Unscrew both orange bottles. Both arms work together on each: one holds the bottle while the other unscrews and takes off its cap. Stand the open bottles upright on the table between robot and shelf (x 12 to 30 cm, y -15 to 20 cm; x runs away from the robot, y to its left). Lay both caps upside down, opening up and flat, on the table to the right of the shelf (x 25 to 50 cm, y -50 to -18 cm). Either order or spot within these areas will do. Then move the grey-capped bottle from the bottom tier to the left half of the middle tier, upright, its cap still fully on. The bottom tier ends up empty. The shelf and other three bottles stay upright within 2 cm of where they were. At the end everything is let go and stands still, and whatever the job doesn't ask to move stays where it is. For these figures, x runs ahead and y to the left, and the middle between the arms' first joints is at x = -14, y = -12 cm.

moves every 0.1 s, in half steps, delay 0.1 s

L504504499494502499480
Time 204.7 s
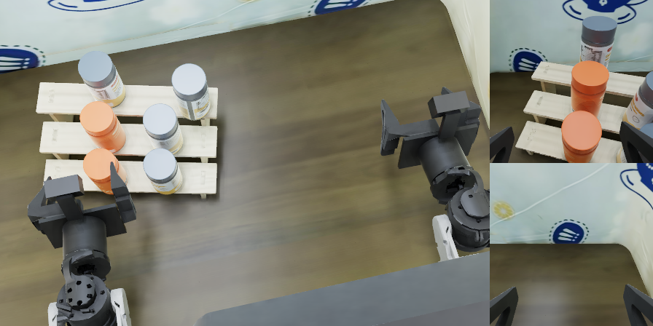C573 R562710338482535592598498520089e589701181 L441715310480538590598500522090e479700155

L507510495486504497480
L512516492478508495490
L518512494475512495500
L515508497478510497500
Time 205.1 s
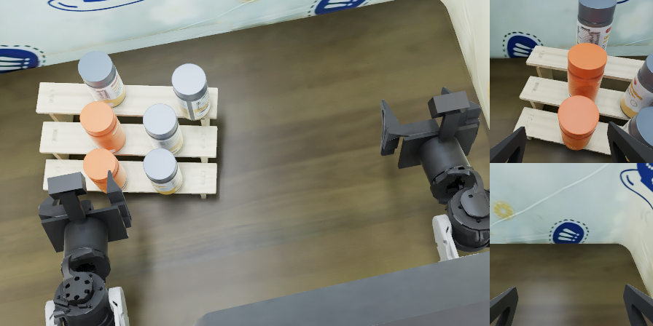C573 R562710338482535592598498520089e589701181 L443719308484549585598500519069e478700156

L511504498484508499500
L506502499492504498500
hold
hold
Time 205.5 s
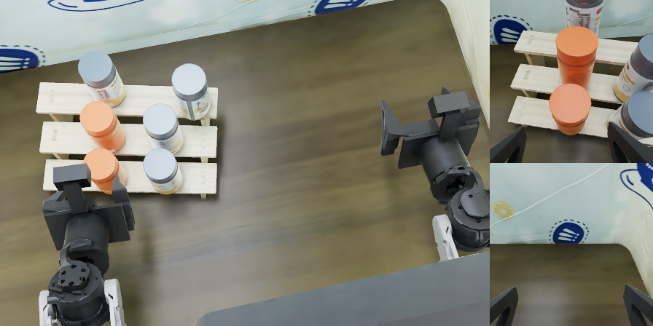C573 R562710338482535592598498520089e589701181 L444720307488558581599500514069e474701158

hold
L500510510
L500520518
L499538535
L497552544
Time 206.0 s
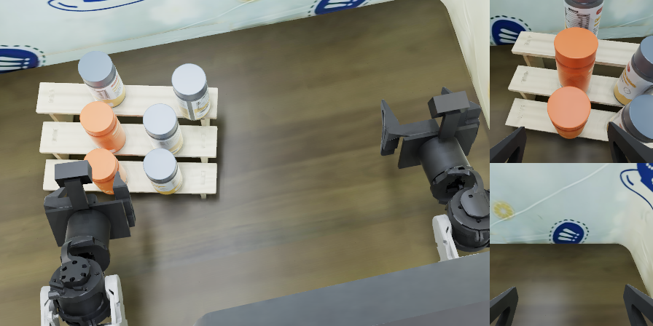C573 R562710338482535592598498520089e589701181 L445723310489558581599500514069e473702160

L494550546
Re516500503 L495540544
Re518500504 L496526530
L498514518
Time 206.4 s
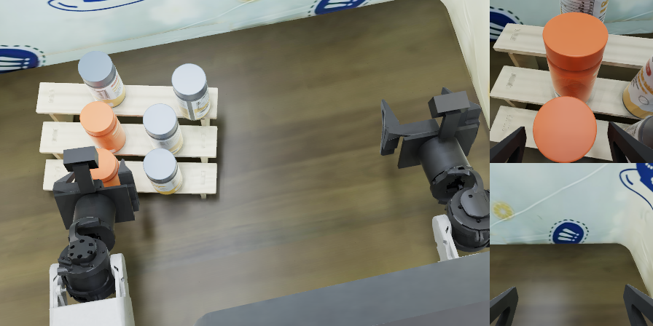C573 R562710338482535592598499520089e589701181 L444731317489558581599499514069e472705166

R492500498504496501486 L499506506500500500467
R481498494506494501486 L500504502500500500467
R452496484516482503493 L498502500500500500480
R426498474523472505500 L498502498500500500485
